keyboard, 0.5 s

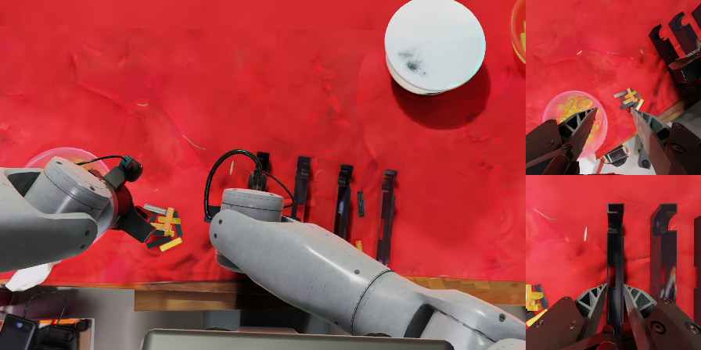R -14 1057 129, 3 98 18, 99 0 -14, 21. L -202 957 137, 8 98 19, 80 5 -60, 52. Camera 1086, 0 98 19, 100 0 0

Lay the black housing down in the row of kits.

R> d2 f3 w1 x21 L> a44 f1 s4 k11 q22 j2
